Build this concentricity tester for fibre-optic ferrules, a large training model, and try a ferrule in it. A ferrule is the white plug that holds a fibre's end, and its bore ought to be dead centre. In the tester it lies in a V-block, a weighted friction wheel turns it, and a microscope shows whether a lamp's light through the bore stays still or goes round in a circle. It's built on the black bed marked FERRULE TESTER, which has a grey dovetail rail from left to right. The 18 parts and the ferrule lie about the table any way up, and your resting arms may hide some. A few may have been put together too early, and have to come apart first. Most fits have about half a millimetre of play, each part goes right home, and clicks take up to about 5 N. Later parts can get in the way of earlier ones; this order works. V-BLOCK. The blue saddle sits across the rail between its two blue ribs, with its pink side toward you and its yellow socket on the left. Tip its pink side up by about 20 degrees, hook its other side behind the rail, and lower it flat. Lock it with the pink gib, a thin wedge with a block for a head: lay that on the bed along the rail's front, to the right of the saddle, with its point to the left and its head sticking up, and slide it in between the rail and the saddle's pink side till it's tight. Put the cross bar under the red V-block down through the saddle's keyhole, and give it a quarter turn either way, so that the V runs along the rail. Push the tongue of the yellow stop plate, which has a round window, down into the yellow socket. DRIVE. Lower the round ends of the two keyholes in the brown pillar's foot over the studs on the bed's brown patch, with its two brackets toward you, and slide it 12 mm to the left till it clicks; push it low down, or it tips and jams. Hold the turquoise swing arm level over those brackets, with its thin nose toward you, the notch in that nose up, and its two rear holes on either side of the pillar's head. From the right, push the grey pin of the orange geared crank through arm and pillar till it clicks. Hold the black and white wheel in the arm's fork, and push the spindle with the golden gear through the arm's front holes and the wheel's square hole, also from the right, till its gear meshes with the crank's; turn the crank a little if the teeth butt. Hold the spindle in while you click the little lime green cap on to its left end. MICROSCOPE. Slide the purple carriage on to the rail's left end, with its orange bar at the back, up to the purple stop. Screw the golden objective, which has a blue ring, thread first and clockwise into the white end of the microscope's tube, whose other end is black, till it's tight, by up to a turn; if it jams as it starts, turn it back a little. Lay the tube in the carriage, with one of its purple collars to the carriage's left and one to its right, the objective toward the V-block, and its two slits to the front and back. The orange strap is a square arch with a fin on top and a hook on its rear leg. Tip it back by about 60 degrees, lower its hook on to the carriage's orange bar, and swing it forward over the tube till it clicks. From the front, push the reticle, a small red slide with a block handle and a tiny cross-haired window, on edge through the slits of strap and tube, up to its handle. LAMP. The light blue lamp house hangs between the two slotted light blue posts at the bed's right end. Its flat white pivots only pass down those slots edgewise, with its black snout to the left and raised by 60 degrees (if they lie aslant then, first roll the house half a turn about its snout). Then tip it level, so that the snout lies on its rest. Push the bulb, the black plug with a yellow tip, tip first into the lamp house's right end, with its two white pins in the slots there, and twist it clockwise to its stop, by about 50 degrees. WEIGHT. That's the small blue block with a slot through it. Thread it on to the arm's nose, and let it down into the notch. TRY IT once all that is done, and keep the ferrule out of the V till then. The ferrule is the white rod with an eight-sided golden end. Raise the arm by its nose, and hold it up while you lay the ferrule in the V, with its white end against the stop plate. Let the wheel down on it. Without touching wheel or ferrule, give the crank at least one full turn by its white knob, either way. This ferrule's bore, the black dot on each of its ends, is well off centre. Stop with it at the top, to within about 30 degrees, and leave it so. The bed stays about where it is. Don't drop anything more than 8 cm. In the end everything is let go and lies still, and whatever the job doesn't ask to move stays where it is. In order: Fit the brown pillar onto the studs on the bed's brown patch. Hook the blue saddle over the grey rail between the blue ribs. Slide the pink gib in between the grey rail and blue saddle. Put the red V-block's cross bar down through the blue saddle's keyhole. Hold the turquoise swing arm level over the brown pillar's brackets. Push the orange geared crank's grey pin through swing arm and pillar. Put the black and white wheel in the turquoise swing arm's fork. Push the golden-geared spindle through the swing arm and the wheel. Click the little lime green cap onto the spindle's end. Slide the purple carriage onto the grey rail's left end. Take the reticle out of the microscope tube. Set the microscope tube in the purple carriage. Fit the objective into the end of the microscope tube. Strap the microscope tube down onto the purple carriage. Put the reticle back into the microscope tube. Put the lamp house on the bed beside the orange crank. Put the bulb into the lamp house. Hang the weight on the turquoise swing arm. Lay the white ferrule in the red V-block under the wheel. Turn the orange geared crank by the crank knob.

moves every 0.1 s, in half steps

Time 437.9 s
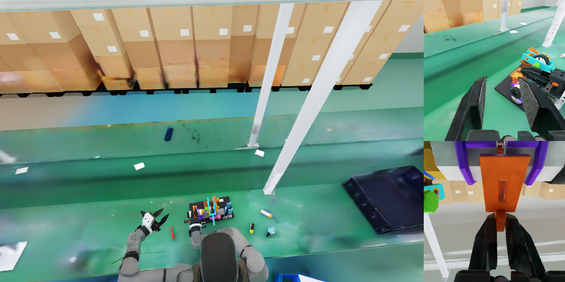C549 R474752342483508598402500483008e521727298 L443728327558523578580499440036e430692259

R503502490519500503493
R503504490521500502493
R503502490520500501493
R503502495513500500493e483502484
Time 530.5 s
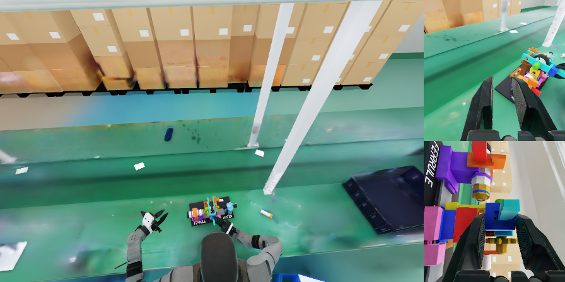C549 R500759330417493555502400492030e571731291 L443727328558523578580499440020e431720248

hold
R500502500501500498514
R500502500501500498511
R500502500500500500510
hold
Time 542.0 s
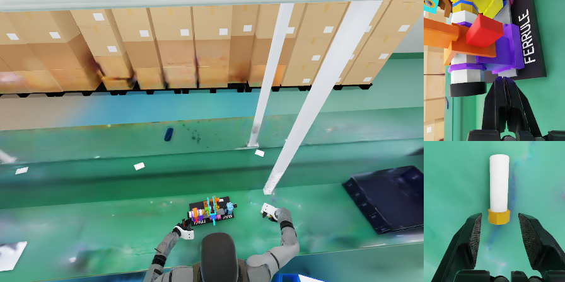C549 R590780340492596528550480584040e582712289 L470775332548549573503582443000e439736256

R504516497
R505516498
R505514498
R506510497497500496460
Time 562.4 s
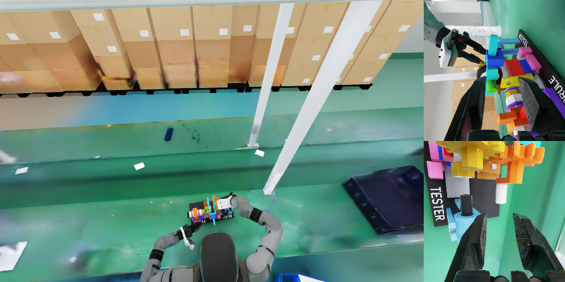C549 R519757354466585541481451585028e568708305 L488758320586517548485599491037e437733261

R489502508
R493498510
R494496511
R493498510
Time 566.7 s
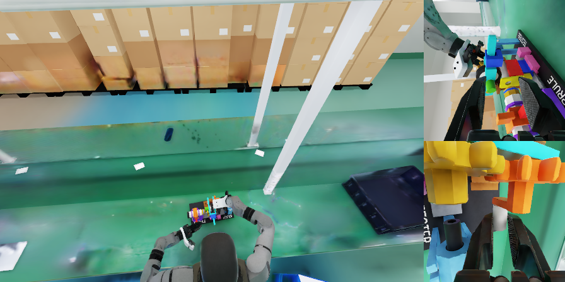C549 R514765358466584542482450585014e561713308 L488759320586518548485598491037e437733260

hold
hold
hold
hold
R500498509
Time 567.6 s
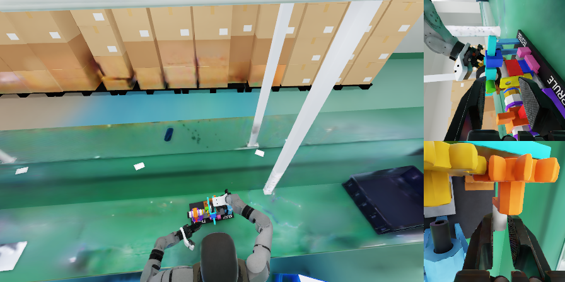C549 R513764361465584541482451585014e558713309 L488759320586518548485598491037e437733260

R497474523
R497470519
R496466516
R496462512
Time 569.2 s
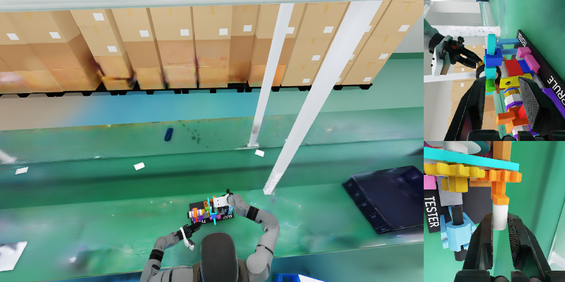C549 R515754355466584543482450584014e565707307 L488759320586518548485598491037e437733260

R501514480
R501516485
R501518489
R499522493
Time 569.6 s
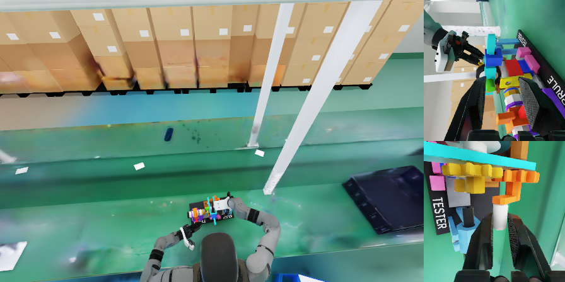C549 R516757352466584543482450585014e566709306 L488759320586518548485598491037e437733260

R500524496
R498528499
R497528505
R496526512
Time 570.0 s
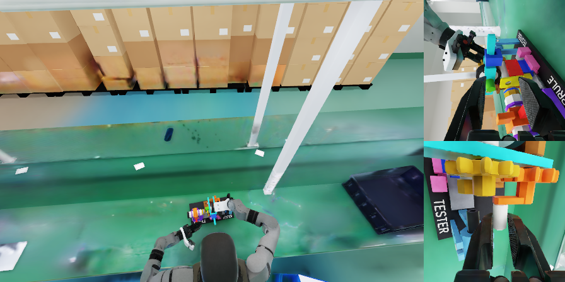C549 R516761352466584542483450585014e565711306 L488759320586518548485598491037e437733260

R496524516
R494520520
R493516521
R494510524
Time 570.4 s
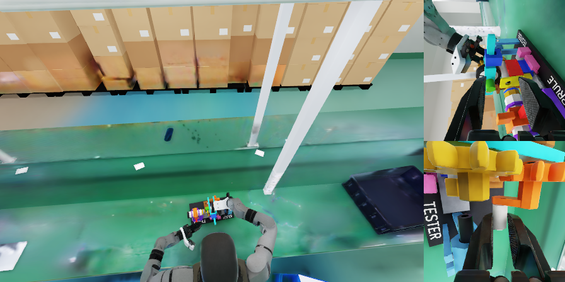C549 R515765355466584542483450585014e563713307 L488759320586518548485598491037e437733260

R493506526
R493500526
R492496528
R493490526
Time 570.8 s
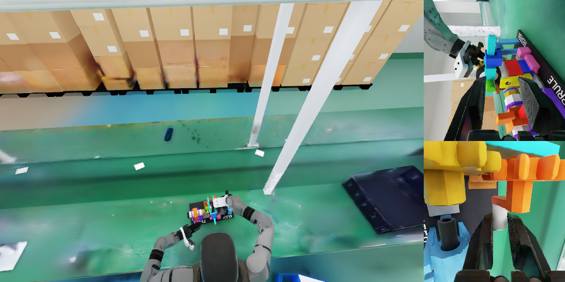C549 R514765360466584542483451585014e560713308 L488759320586518548485598491037e437733260

R493486526
R493480521
R493474521
R494468515
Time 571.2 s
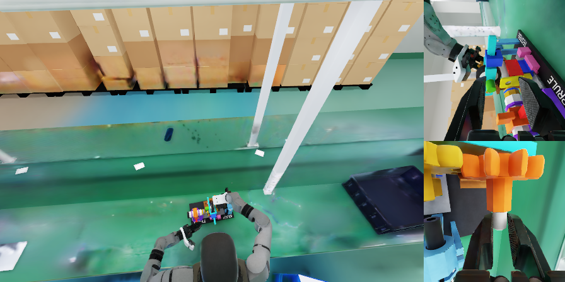C549 R514763362466585541483451586014e558712309 L488759320586518548485598491037e437733260

R493464512
R494462506
R496462503
R496474500
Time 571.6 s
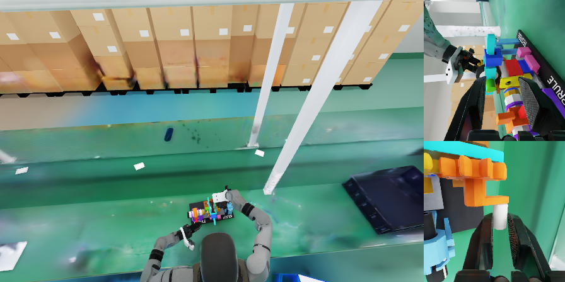C549 R513758364467584543482449584014e558710310 L488759320586518548485598491037e437733260

R497486501
R497492501
R497492501
R497492501
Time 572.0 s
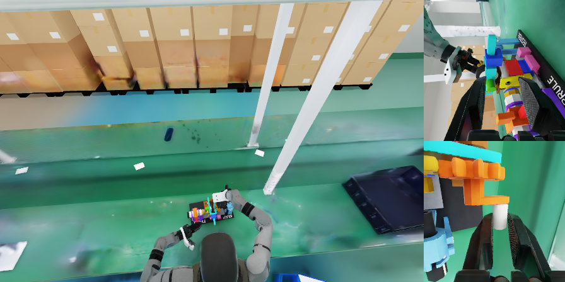C549 R514757364467584543482449584014e558709310 L488759320586518548485598491037e437733260

R497492501
R497494501
R497496501
hold
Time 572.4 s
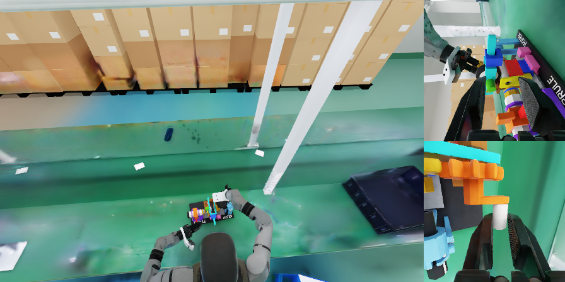C549 R514757364467584543482450585014e558709310 L488759320586518548485598491037e437733260

hold
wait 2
R498494499
R500490496498500504500
R499488493
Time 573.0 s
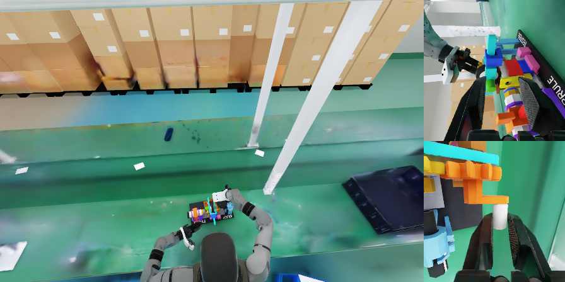C549 R514756363466584542483450585014e558708310 L488759320586518548485598491037e437733260

R500488491
R500490491
R501490489
R501494494
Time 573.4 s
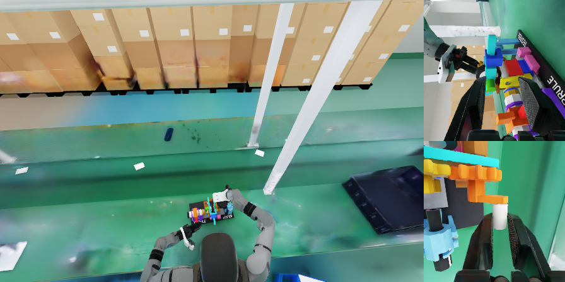C549 R514754362465584542483450585014e560707309 L488759320586518548485598491037e437733260

R500498496
hold
hold
hold
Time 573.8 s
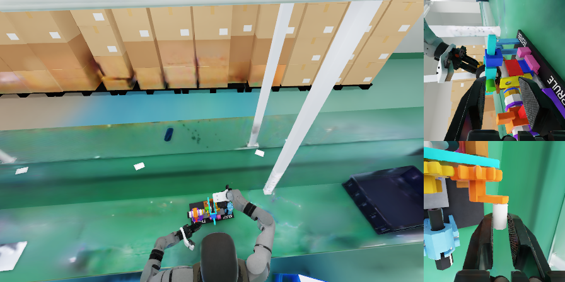C549 R514754362465584542483450585014e560707309 L488759320586518548485598491037e437733260

hold
hold
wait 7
R500500500500500500514
R500500500500500500513
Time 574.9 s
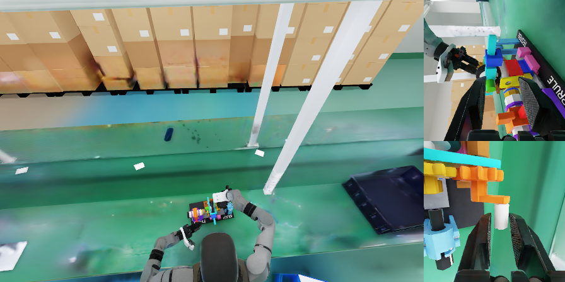C549 R514754362465584542483450585022e560707309 L488759320586518548485598491037e437733260

R500500500500500500508
hold
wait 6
R512492499
R521484495503500499500
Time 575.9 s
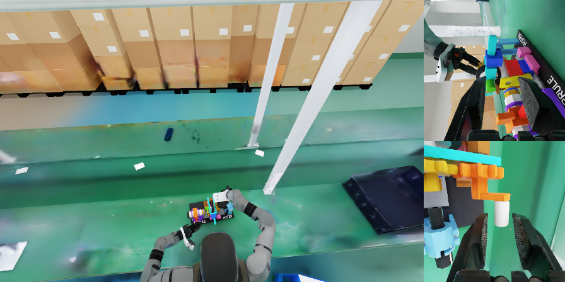C549 R515753362466584543483450585026e561707309 L488759320586518548485598491037e437733260

R529480493
R526480489
R533486488497502505500
R536490488495504513500
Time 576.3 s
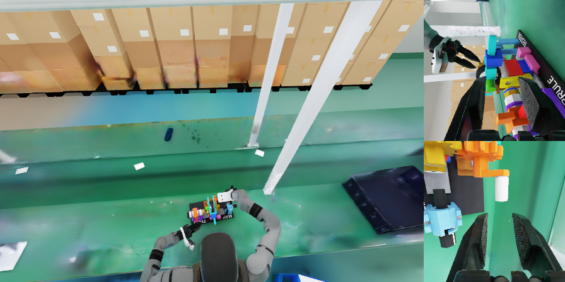C549 R521750360465583543485449585026e567705306 L488759320586518548485598491037e437733260

R533492481495508527500
R521490477496512537500
R512492474498516542500
R503496474499516545500
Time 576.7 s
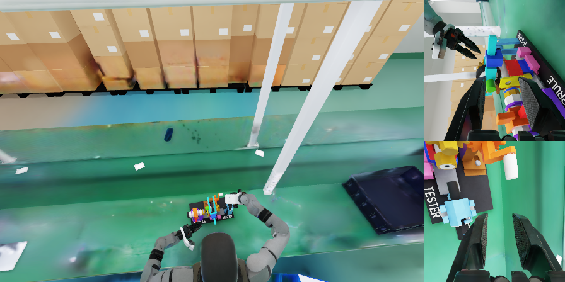C549 R527751356454577544502451587026e575707300 L488759320586518548485598491037e437733260

R507502470500518543500
R511502467499518540500
R508498477500514530500
R506494480502510522500
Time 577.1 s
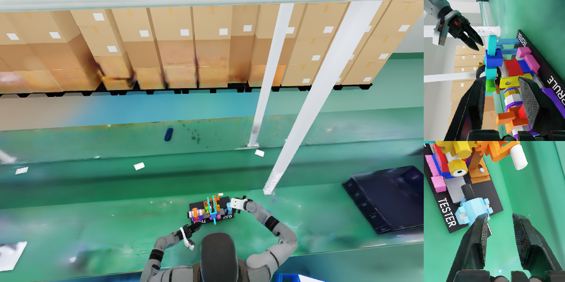C549 R530753351444568548521455587026e581709292 L488759320586518548485598491037e437733260

R509494484500510516500
R514498483500510513500
R509498487499508511500
R508498489500506509500
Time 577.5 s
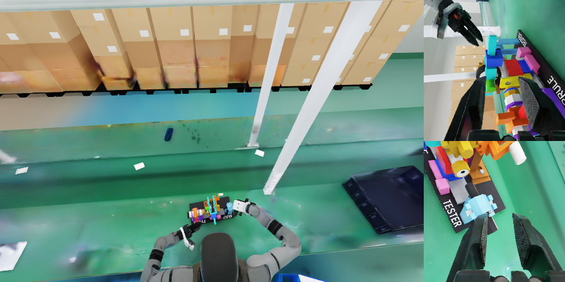C549 R532753348443564551529457586026e584709289 L488759320586518548485598491037e437733260

R508498489501504507500
R510500490499504506500
R509500491499504506500
R509500491498506508500
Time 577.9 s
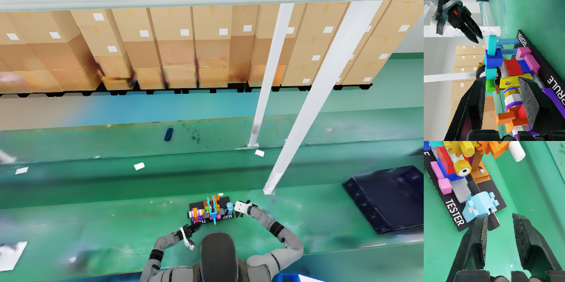C549 R533753347442562553532458585026e585708287 L488759320586518548485598491037e437733260

R506502492499504506500
R503500495
hold
hold
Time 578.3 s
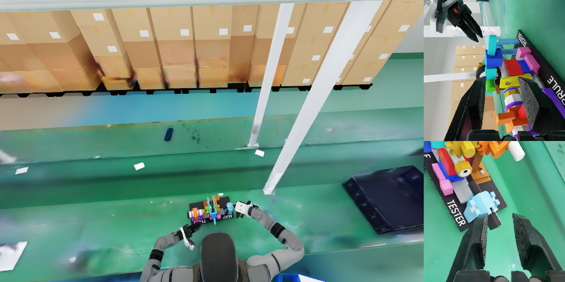C549 R534753346441561553534458585026e585708286 L488759320586518548485598491037e437733260

R504502497
R504502497
hold
hold
hold
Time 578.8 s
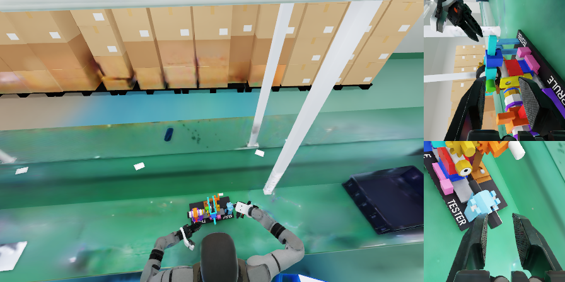C549 R534753346441561553534459585026e585708285 L488759320586518548485598491037e437733260

hold
hold
hold
hold
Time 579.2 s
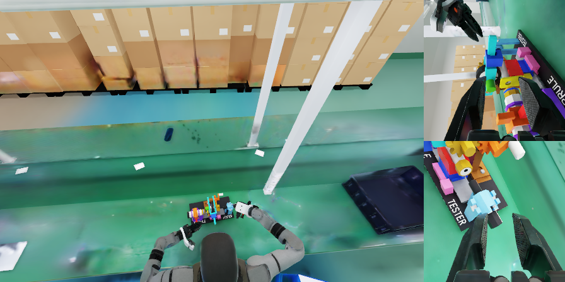C549 R534753346441561553534459585026e585708285 L488759320586518548485598491037e437733260

hold
hold
hold
hold
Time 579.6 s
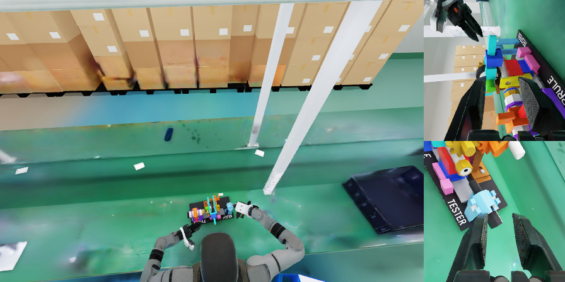C549 R534753346441561553534459585026e585708285 L488759320586518548485598491037e437733260

hold
hold
hold
hold
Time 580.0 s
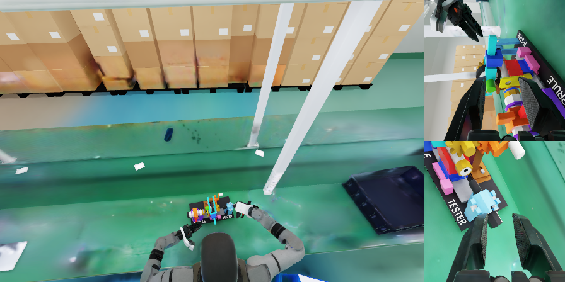C549 R534753346441561553534459585026e585708285 L488759320586518548485598491037e437733260

done
